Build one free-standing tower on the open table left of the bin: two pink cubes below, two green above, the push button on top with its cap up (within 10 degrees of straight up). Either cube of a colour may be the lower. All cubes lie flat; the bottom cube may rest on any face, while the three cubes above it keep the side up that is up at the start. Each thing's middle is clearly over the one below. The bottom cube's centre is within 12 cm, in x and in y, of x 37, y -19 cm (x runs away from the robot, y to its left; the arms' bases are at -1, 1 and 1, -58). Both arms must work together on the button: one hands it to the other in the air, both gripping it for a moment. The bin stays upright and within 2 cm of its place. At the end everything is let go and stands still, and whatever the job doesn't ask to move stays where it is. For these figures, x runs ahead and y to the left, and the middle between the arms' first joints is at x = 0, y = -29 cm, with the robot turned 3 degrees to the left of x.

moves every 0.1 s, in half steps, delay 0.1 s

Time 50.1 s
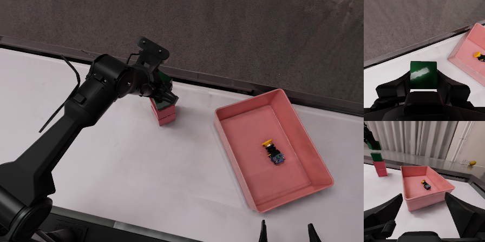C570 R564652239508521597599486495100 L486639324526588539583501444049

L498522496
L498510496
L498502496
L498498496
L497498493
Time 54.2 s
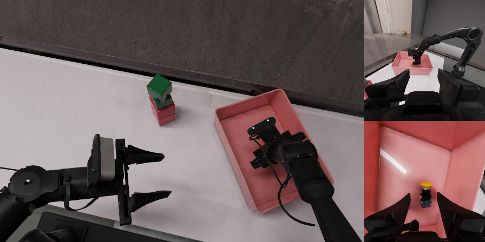C570 R569673290514594532584472547062 L493617263595529514520481404069

R508470496 L510500492489508495500
R504482498 L506500495494504498500
R501492498
hold
hold
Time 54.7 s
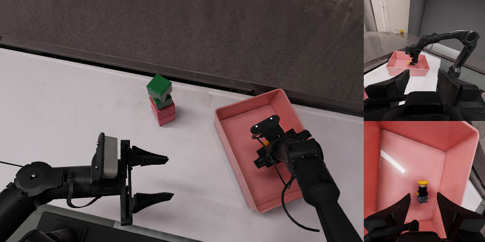C570 R570668290516593532583470546062 L494617262596527509516476404069

hold
hold
hold
hold
hold
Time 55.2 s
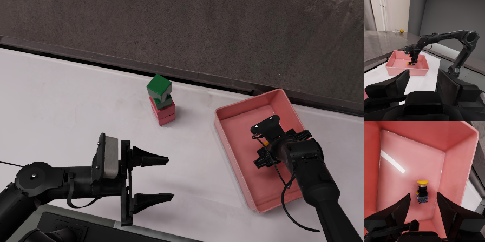C570 R570668290516593532583469546062 L494617262596527509516475404069

R503522502502502501490
R508542506502502501490
R511568512500502500488
R516588519499502502492
R516584519499504502493
R515570518
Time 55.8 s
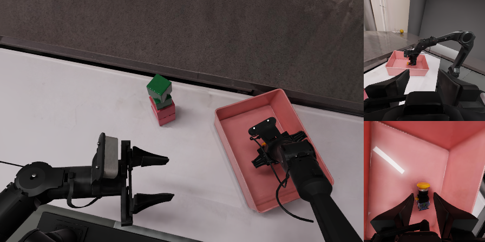C570 R571677292517593533583469547045 L494617262596527509516475404069

R510542510
R508526503
R506516499
R506514499
R506514499
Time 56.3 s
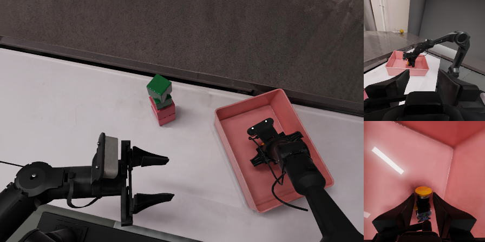C570 R572682294517593533583468546042 L494617262596527509516475404069

R504514498
R504510498499502502467
R501506498500500500467
R501504498500500500481
R501502498500500500481
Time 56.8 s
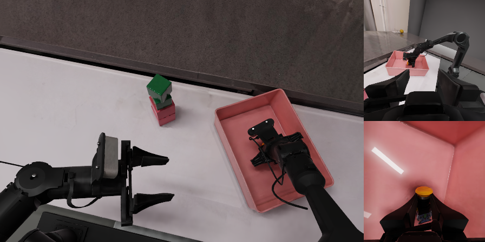C570 R573684294517593533583469546028 L494617262596527509516475404069

R500502500500500500482
hold
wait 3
R494476491
R488452482500498503490
R469410471509490511490
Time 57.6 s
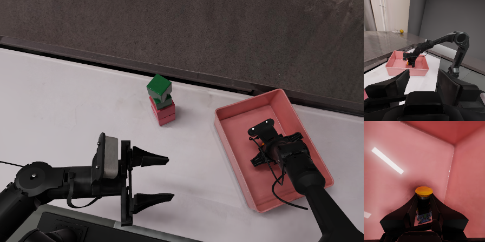C570 R573683293517593533584469545028 L494617262596527509516475404069

R450370467517480522490
R432348464526472533490
R422342465530466541490
R414340466532464545490
R410340468533464547490
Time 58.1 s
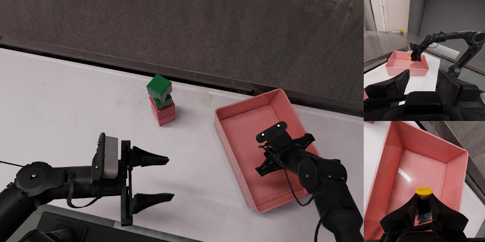C570 R564658287495588546582477553028 L494617262596527509516475404069

R407336469533466550490
R405330472534466553490
R395332468533464557490
R384336463532462562490
R367358453530458565490
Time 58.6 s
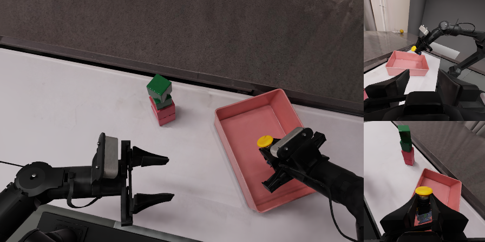C570 R549629280459571558575490566028 L494617262596527509516475404069

R354376446528456568490
R338408438522452569490
R329434431518448572490
R339456430513450565490
R356466437511454561490
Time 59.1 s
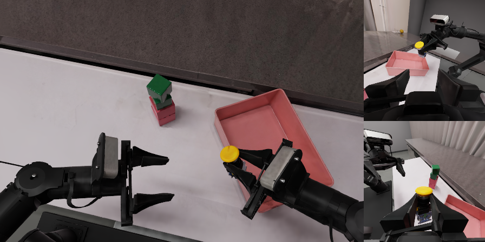C570 R522616269424541549556504583028 L494617262596527509516475404069

R389466453508466552490
R417464466506474543490
R446462479501482533490
R467464491499488526490
R477464494498490523490
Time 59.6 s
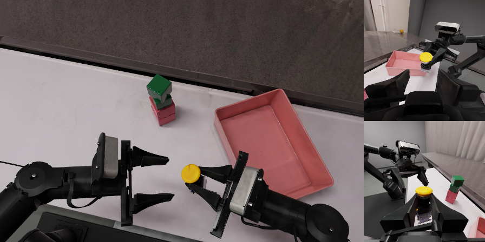C570 R505616262411525538541508591028 L494617262596527509516475404069

R480464493498490523490
R480464493498490523490
R480464493498490523490
R483466490498490520490
R485468490498492516490
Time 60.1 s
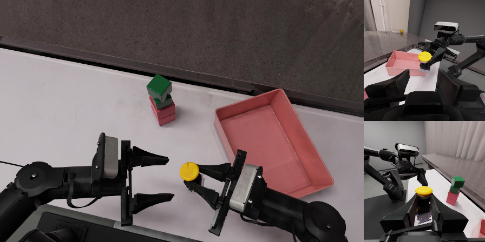C570 R504616263410522538541511591028 L494617262596527509516475404069

R491476491499494512490
R495484497500498507490
R498492499
R500496500
hold
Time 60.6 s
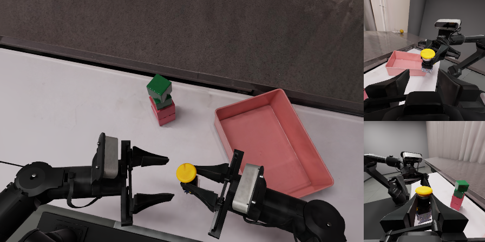C570 R503612262408517535537514592028 L494617262596527509516475404069

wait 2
L517506497500510500493
L535510493501518498493
L556518486501526498493
L567518481500532497495
L560514481501530496495
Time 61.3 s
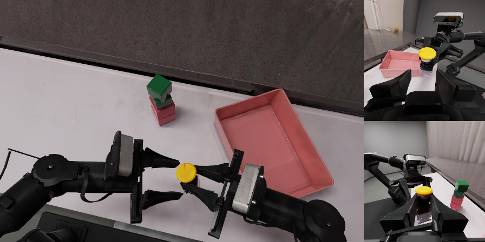C570 R503612262408517535537514592028 L501620262596528500507475403059

L547508482501526496500
L526498484501516496500
L512492486501510496500
L502488487501506496500
L499488487502506494500
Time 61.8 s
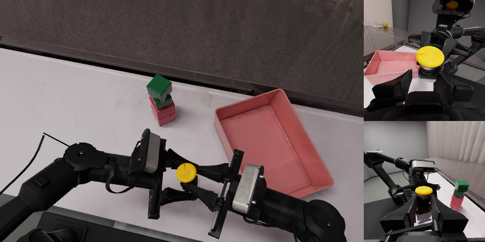C570 R503612262408517535537514592028 L508623261595528489497475403055

L499488487501506496500
L499488487501506496500
L498492489501504496460
L499494492501502498460
L499496494501502498472
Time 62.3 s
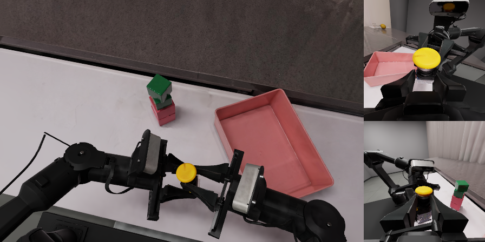C570 R503612262408517535538514592028 L509622260595527487494475403036

L497498500500500500480
L497498500500500500480
L498498499500500500480
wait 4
R498500499500498500531
R500500500500498500531
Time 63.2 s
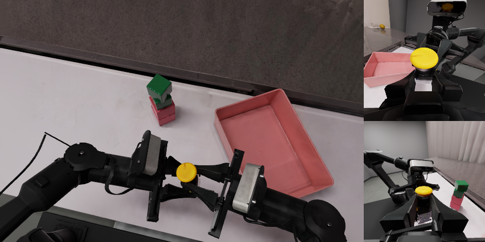C570 R503612262408516535538514592032 L509622259595527487494475403033

R500500500500500500522
hold
R500504503
R500504503
R500502503
R518500498500510500500 L479496512502488501490
R535498493500518500500 L458490522502478501490
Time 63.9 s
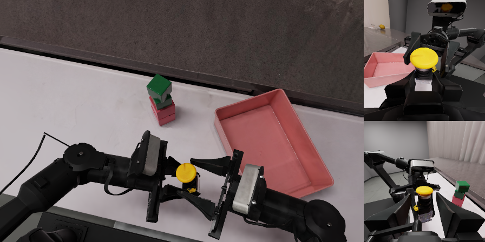C570 R502612261408516535537514592057 L508621259596526487494475403033

R558494484498530499500 L449494569505468506490
R574492481498542499500 L451500615509464511490
R581496482496550499500 L456508653513462516490
R585500484496552499500 L461510670515462520490
R576504490496550499500 L463514677511462522490
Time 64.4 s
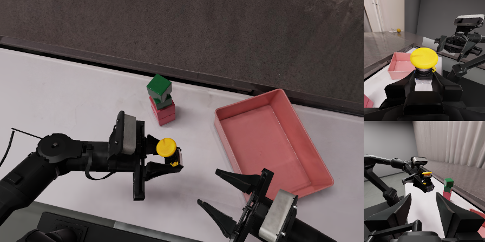C570 R514608256418515555556513582057 L499619275595531506512481403033

R568506497496544499500 L461516680511460522490
R555508502494536498500 L459514679511460522490
R546510508494530498500 L456512680511458522490
R534512514494522498500 L459512662511460522490
R526512518496516499500 L462512647512462521490
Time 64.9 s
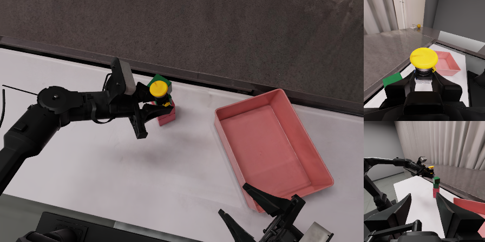C570 R523606251431514571572513568057 L492622308586544527534491406033

R521514522496512499500 L469520606511466515490
R521514522497512498500 L476526572511470512490
R521514522497512498500 L481512548511478508490
R519512521497512498500 L484500533511484505490
R516510519497508498500 L488494524510488502490
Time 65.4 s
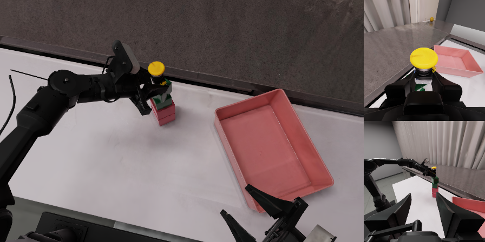C570 R524606251433514573574513566057 L488628321578551537546495411033

R511508512497506498500 L489490522510488502490
R504508508 L488490524510488502490
R501506506 L488488524510488502490
R500504503 L490490517509490501490
L494492513507492500490
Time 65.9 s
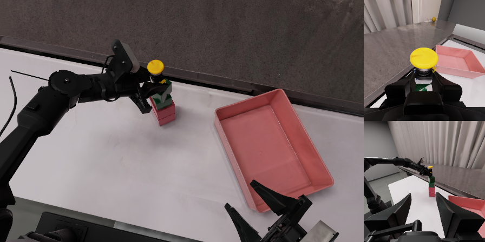C570 R526608253436516575577512563057 L488628323576551540549496413032

L497492505506496502490
L499492502
L500492497
L498494499
hold
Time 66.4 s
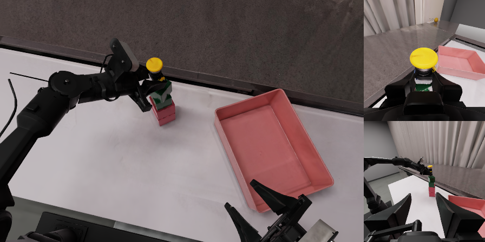C570 R526608253436516575577512563057 L487627324575550544551499414032

hold
hold
L500506500
L500512500
L500516500
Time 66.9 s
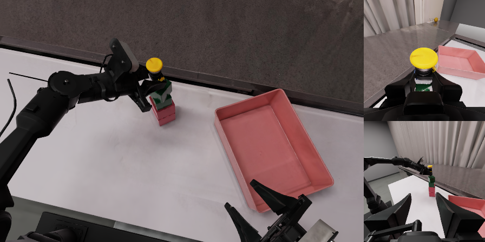C570 R526608253436516575577512563057 L487627324575550544551500414032

L502518501
L502518501
L502514501
L504516501
L503518502
